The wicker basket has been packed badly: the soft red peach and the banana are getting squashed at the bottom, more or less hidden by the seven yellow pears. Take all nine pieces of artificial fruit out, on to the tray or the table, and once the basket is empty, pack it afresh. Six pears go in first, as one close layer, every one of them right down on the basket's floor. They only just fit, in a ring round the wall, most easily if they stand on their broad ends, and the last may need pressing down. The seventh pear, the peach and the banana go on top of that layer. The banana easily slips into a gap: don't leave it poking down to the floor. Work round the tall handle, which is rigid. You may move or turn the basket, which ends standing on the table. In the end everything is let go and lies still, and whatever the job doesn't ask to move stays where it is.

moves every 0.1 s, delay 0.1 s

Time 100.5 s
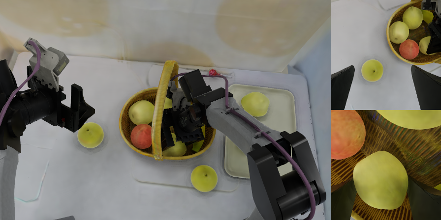C566 R506710315449586498582550528071 L451662327551558563584481449087

R523448515514499513490
R526435511520494513490
R525429507524489511490
R518433499525483506490
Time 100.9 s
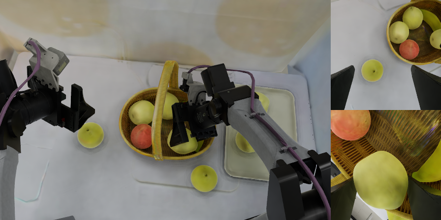C566 R514697314441581504577554533071 L451662327551558563584481449087

R514438495526479502490
R510450488524477497490
R508459486523477493490
R506467485522478490490
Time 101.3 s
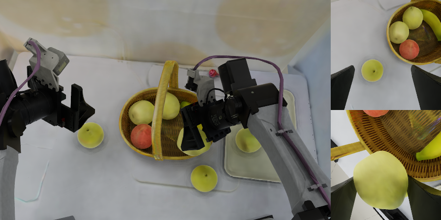C566 R517682308440580505568548556071 L451662327551558563584481449087

R503472484521478488490
R503478484520479486490
R502481485519480485490
R501486486518481484490
